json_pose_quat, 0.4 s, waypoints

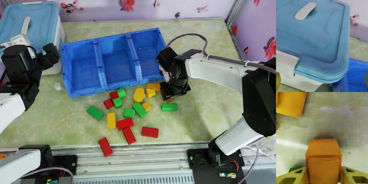R 249 -171 42, 9 0 -100, 27 -96 2, 31. L 368 335 198, 92 22 -33, 30 -93 22, 93. Camera -106 -15 707, 50 -2 -87, -5 -100 0
{"right": {"position": [0.249, -0.171, 0.042], "rotation": [0.006, 0.989, 0.138, 0.043], "gripper": 0.031}, "left": {"position": [0.368, 0.335, 0.198], "rotation": [0.001, 0.793, 0.193, 0.578], "gripper": 0.093}}

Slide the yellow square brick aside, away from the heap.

{"right": {"position": [0.246, -0.175, 0.045], "rotation": [-0.004, 0.989, 0.135, 0.052], "gripper": 0.000}}
